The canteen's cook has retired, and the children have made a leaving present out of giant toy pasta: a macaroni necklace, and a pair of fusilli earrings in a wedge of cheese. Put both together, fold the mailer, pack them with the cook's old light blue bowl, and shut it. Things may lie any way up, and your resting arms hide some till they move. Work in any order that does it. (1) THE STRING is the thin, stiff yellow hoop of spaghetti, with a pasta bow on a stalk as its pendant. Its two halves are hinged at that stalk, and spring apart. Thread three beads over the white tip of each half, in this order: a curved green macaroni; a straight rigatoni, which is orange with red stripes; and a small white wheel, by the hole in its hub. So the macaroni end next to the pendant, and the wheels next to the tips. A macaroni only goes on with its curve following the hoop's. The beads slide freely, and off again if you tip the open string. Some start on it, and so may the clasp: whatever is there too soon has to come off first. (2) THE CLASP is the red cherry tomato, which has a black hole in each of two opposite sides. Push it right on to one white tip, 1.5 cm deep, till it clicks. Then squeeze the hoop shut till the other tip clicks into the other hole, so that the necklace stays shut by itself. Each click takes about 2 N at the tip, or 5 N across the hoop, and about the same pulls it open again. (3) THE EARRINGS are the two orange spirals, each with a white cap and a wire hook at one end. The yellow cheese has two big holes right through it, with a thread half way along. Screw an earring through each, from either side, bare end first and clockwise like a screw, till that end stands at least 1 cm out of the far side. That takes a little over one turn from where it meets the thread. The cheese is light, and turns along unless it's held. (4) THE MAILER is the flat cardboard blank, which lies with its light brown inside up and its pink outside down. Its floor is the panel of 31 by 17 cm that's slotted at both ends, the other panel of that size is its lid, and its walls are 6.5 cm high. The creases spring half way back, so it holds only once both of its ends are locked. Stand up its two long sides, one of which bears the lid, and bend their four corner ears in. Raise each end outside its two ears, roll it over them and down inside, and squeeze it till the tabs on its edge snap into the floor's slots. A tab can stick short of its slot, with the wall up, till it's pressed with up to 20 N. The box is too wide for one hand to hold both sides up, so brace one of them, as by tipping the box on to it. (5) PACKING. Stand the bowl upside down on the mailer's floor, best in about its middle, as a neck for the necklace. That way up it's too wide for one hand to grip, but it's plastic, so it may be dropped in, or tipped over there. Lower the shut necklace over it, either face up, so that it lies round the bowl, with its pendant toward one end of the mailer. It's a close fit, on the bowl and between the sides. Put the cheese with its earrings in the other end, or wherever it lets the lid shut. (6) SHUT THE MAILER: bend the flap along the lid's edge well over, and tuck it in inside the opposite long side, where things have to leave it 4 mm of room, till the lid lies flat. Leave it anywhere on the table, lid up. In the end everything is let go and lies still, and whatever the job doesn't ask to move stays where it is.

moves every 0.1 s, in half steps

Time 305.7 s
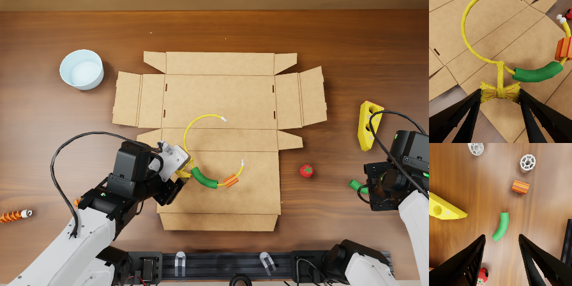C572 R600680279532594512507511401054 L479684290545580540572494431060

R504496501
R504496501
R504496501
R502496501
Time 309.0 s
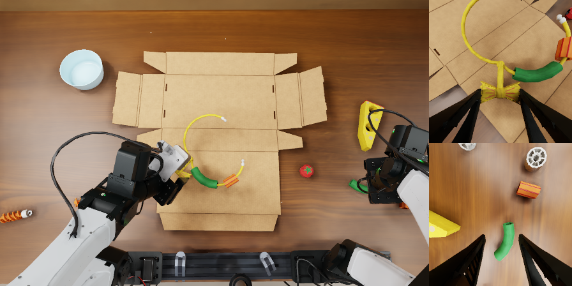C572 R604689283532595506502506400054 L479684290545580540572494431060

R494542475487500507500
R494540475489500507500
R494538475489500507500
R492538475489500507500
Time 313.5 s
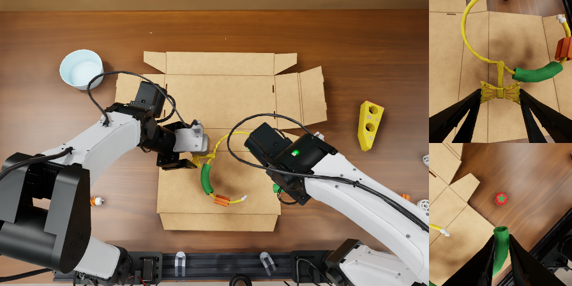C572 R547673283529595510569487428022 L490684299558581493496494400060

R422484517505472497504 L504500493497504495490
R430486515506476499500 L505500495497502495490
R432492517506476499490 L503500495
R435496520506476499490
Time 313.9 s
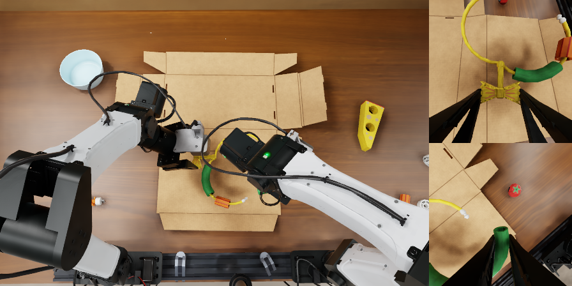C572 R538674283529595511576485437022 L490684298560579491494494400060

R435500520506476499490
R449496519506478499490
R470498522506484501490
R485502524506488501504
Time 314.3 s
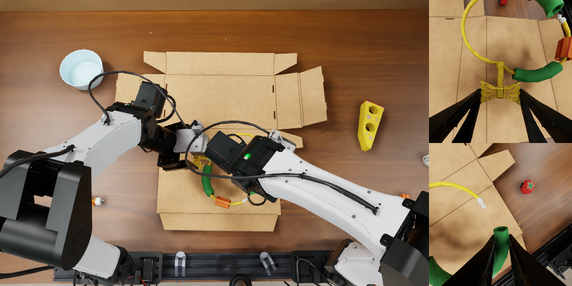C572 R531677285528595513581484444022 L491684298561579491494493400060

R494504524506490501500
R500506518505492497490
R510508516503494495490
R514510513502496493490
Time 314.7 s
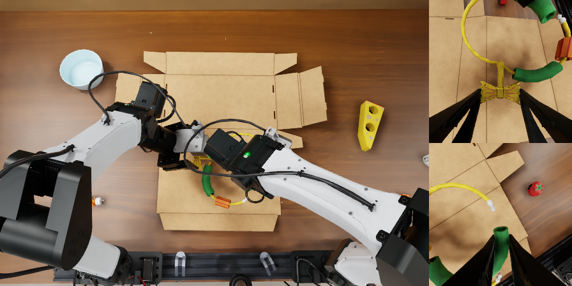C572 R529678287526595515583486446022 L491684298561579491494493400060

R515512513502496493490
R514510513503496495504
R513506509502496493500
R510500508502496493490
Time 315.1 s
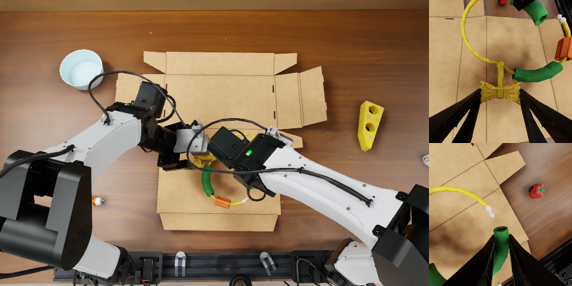C572 R531680288526595515583486446022 L491684298561579491494493400060

R506498507503496495490
R506498507503496495490
R506498507503496495490
R506498507503498495504
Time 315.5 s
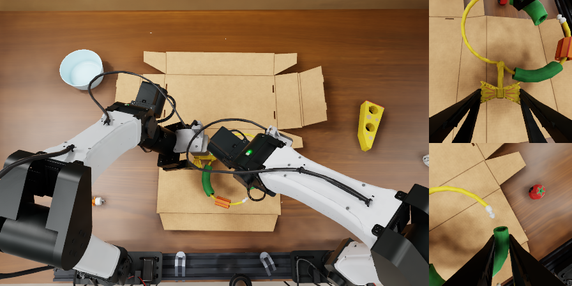C572 R531680288526595515584485447022 L491684298561579491494493400060

R505498505
R503498503503500497490
hold
hold
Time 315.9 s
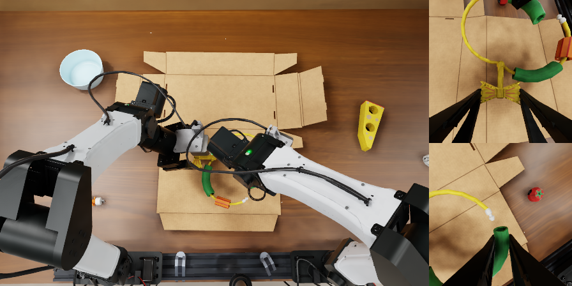C572 R532680289528595517584485447022 L491684298561579491494493400060

hold
R500500498500500500504
hold
R499494506492488500490
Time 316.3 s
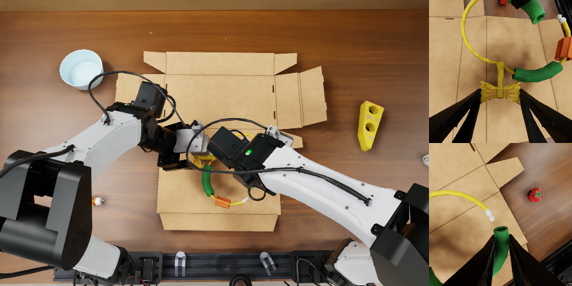C572 R532680289528594517584484448022 L491684298561579491494493400060

R501488514484476502490
R498490515486478503490
R490488511491484504504
R485490506493490506500
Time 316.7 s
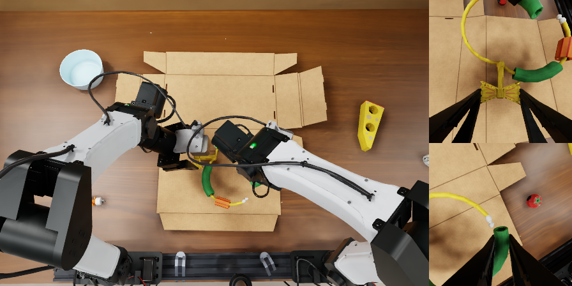C572 R533680290528595515587481455022 L491684298561579491494493400060

R485490506496496507490
R485490506498498507490
R485490506498500507490
R488494503
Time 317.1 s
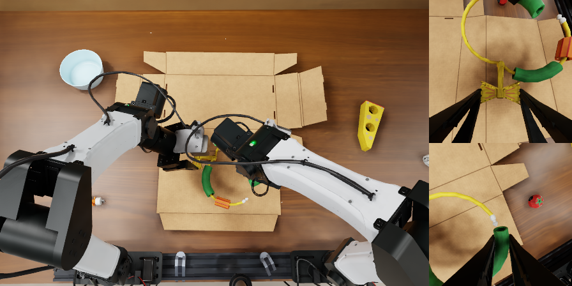C572 R532679291527595514588482457022 L491684298561579491494493400060

R494498501499500502504
hold
R498498500500500500490
hold
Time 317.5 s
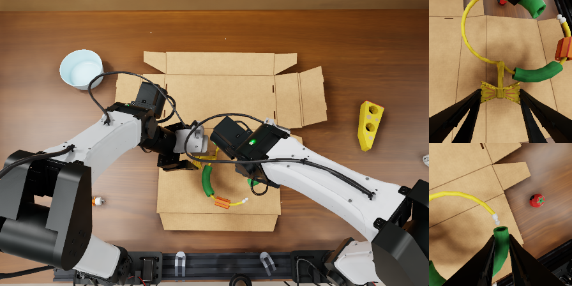C572 R532679291526596513589482457022 L491684298561579491494493400060

hold
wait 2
R502502508502490501504
R504502516504480501500
R508502517504474501490
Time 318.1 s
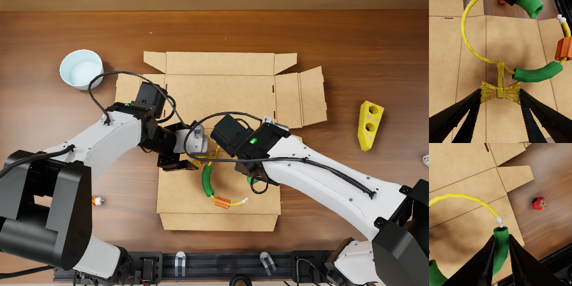C572 R531679293524596515591484461022 L490684298560579491494493400060

R515502511503470497490
R517500510501462498490
R516498515501454498490
R515496519500448500504
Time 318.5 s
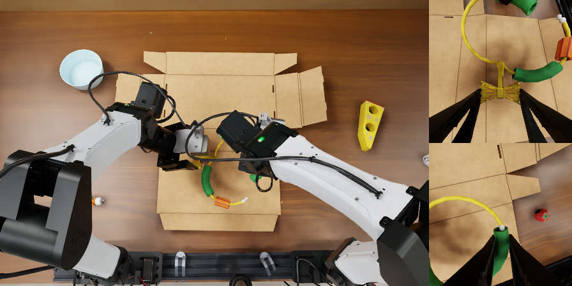C572 R532680295521596518595484474022 L490684298560579491494493400060

R513498519496446499500
R508498517494444499490
R504500516492442500490
R499500515490442502490
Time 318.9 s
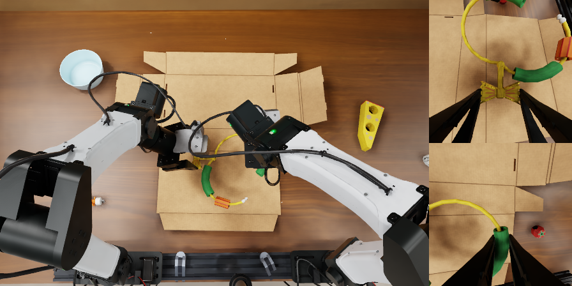C572 R533680300515597520599484502022 L490684298560579491494493400060

R498500515490442502504
R492500518491442504500
R489498521493442504490
R486498526495442503490
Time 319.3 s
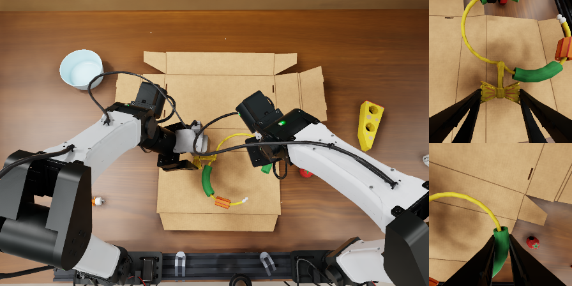C572 R533680303508598517595487529022 L490684298561579491494493400060

R484500529497442503490
R484502527495444503490
R483502523495444503490
R481502521493444504504
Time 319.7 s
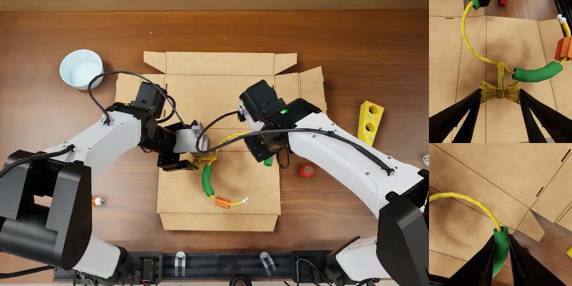C572 R531680307502599515584490553022 L491684298561579491494493400060

R478502520495444505500
R478502518495446505490
R481502513495450505490
R482502511495458503490
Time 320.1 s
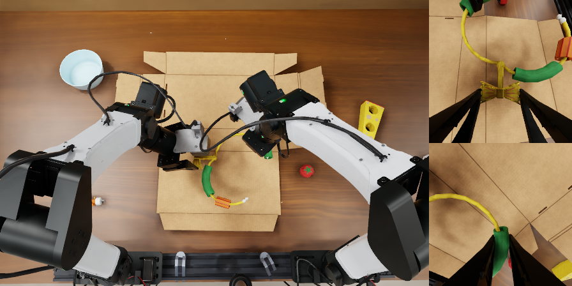C572 R528681310497599512569493572022 L491684298561579491494493400060

R482500509495460503490
R482500509495462503504
R480500509495462505500
R485500508497474505490
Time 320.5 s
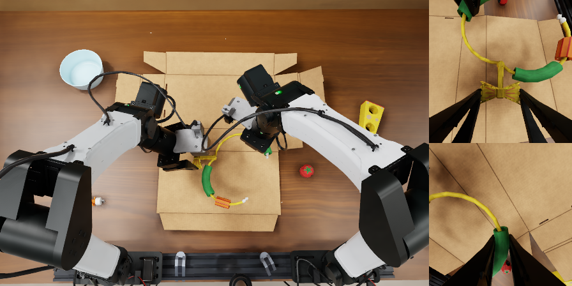C572 R526681311495600508555496583022 L491684298561579491494493400060

R491498504499484504490
R494500499499490504490
R496500499499494504504
R496500499
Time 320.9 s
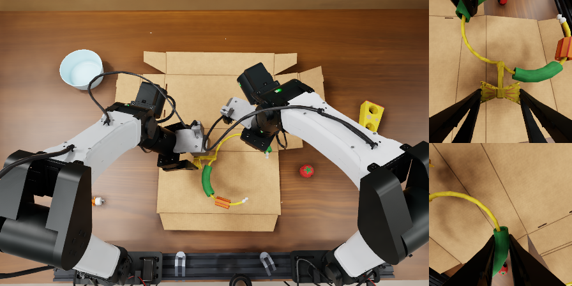C572 R526681312494599508551496586022 L490684298561579491494493400060

R496500499499498502490
hold
hold
R498500499500500502521
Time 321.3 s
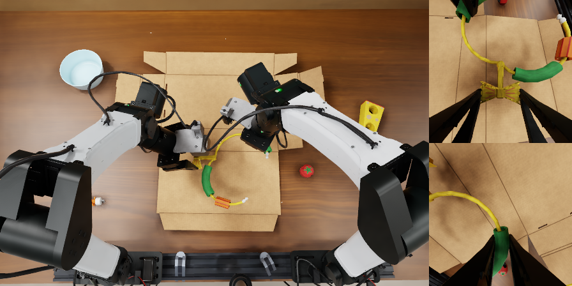C572 R525681312493599508551497586022 L490684298560579491494493400060

R498500500500500502521
R505464495500500500513
R510426489
R529414491505510503500
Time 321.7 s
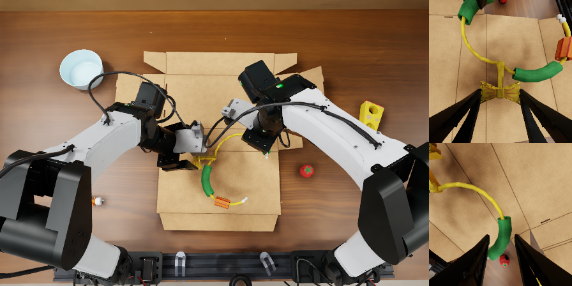C572 R527677309496600503551500586041 L490684298560579491494493400060

R544416493512518505500
R554430487511524503500
R564456476509528502505
R574476467504532499505
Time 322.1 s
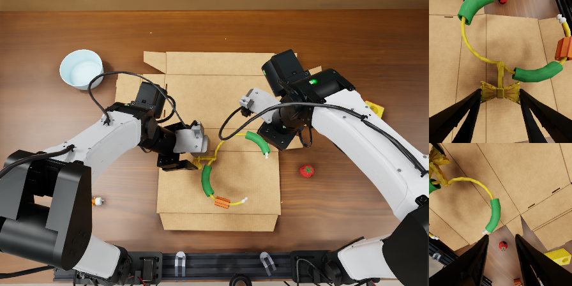C572 R536667308493599509560497580045 L490684298560579491494493400060

R583490459501534498500
R585496459501536496500
R586498456501536496500
R585500459501536496500
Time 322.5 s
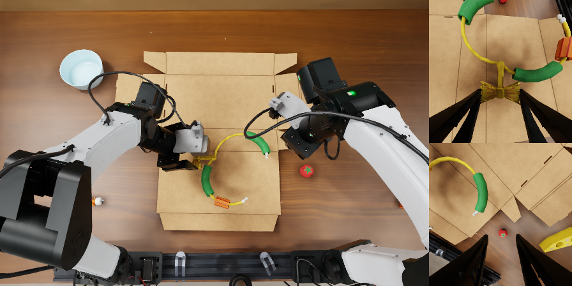C572 R549665303495599510574497568046 L490684298560579491494493400060

R584502457501536494505
R586506456501534494505
R584508457501534494500
R586508456501534494500
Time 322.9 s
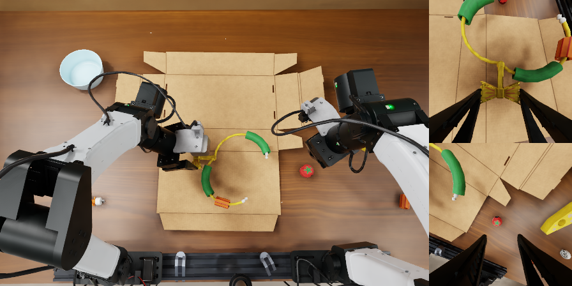C572 R562665298497599511585497552050 L490684298560579491494493400060

R586510454498534492500
R584512455498532492500
R582516455498530492500
R583518453498528492500
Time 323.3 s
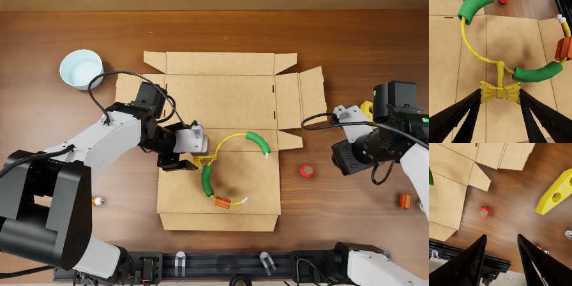C572 R576666293500599511594497534050 L490684298560579491494493400060

R581516453498526492500
R579518454498526492500
R579520454498526492500
R578520456498526492500
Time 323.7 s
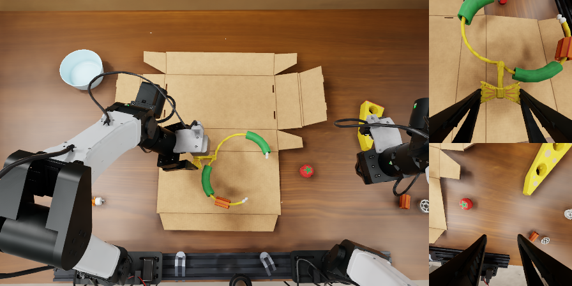C572 R590668287503599510599496516050 L490684298560579491494493400060

R576522457498526492500
R576524457498526492500
R575526455499526494500
R573530453497524495500
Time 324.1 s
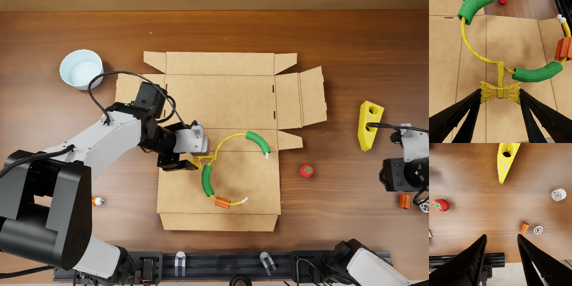C572 R602669283507599512600493500050 L490684298560579491494493400060

R571536454493524498500
R563538456493522498500
R541532465494516499500
R530530470494512499500
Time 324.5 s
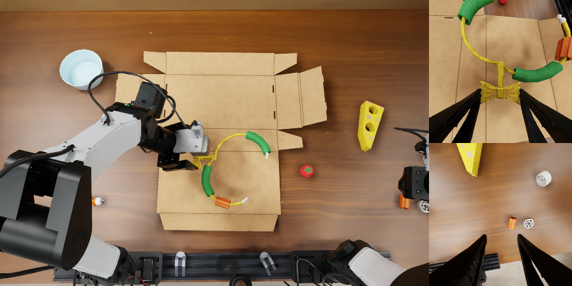C572 R614673278510599510599492485050 L490684298560579491494493400060

R526530473494512499500
R526530473494512499500
R520528474494512499500
R517526475494510499500
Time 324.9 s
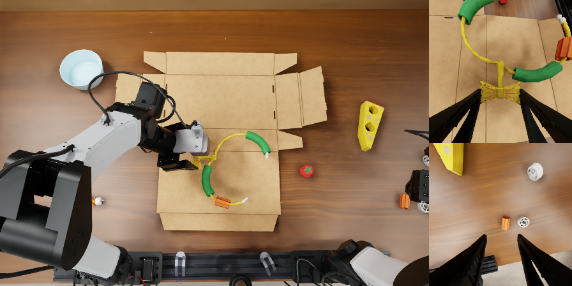C572 R620676276510599510597492478050 L490684298560579491494493400060

R511524479494508499500
R509522479494506499500
R507520480496506499500
R509520479496506499500
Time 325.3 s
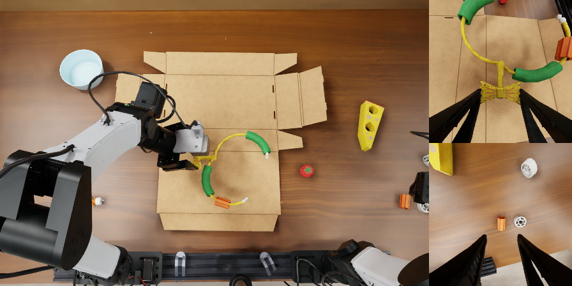C572 R623677275511599510596491475050 L490684298560579491494493400060

R507520480494506501500
R502520481494504501500
R499516486494502501500
R497512488
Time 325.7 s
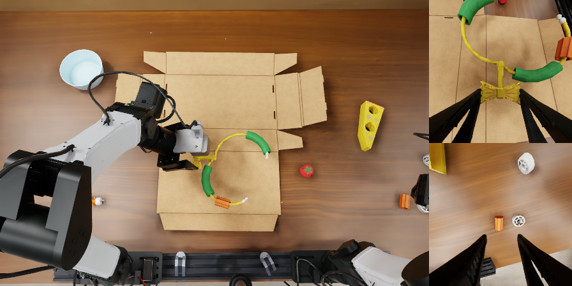C572 R624678274511599509596492473050 L490684298560579491494493400060

R495512489
R496510491
R496510491
R496510491
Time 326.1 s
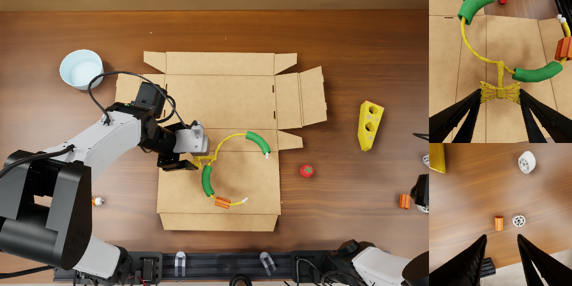C572 R624679274510599508596492473050 L490684298560579491494493400060

R496508491
R497504495
hold
hold
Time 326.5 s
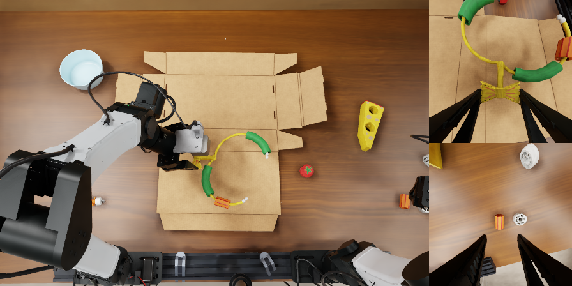C572 R624680273510599506596492473050 L490684298560579491494493400060

hold
hold
R500528500497502503500
R500550500494502508500
R495564495491502513500
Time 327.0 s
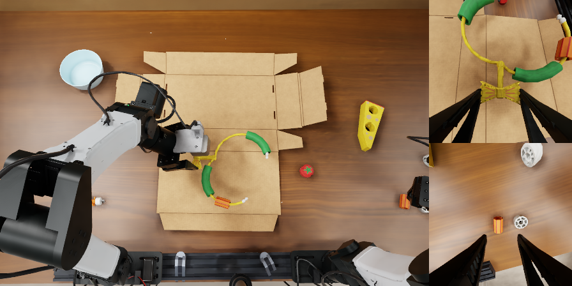C572 R624684273509599505596492473050 L490684298560579491494493400060

R492544494492502510500
R495534497494502508500
R498530500496502507500
R496534499496502509500
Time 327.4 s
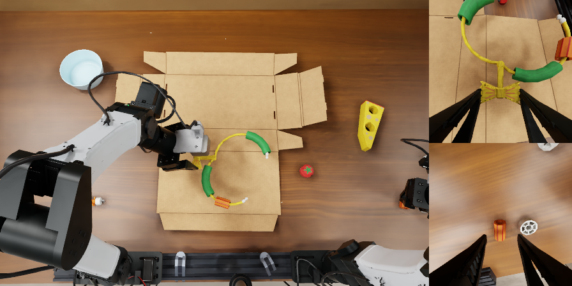C572 R624690272505600502596496472050 L490684298560579491494493400060

R496530499496500507500
R496524501498500507500
R496522501498500507500
R496520501498500507500
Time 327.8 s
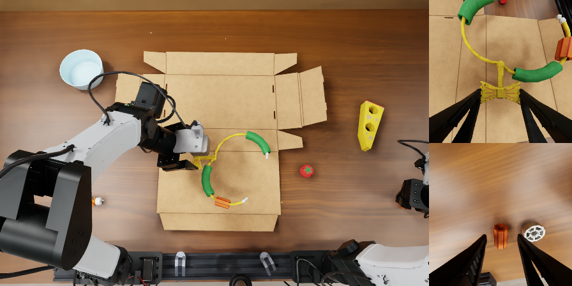C572 R624694272502600500596498472050 L490684298560579491494493400060

R496520501497500505500
R497518503
R496514501
R496508499
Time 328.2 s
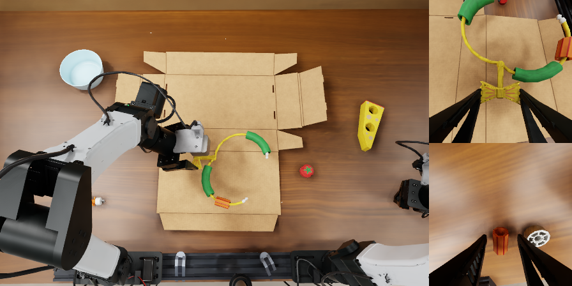C572 R624696272502600499596498472050 L490684298560579491494493400060

R496506499
R496504501
R496504501
R498504499
R498504499
hold
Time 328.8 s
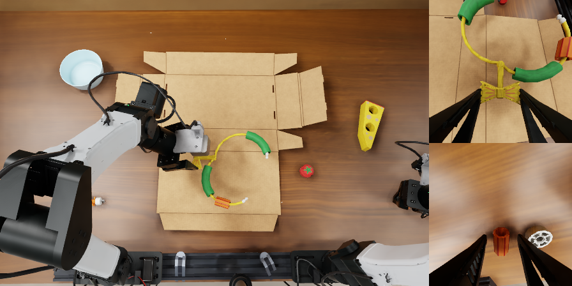C572 R623697272501600499596499472050 L490684298560579491494493400060

hold
hold
hold
R500500500500500502464
R500500500500500502464
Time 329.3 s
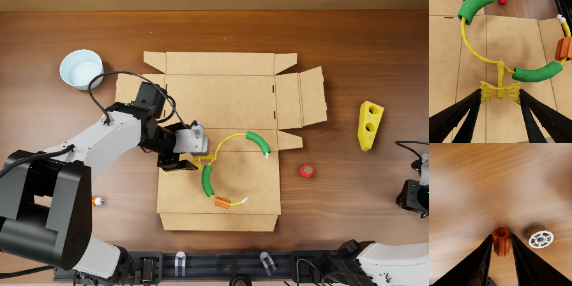C572 R623697272501600499596499472032 L490684298560579491494493400060

R492462502500500502483
R487426505500498500494
R473420515502498493494
R470428536510494481494
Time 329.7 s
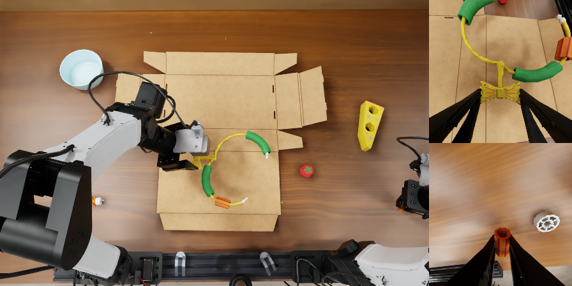C572 R618692270496600495596503472021 L490684298560579491494493400060

R446450532507494486504
R426468516502498491500
R418478508499500494500
R418478510500500492500
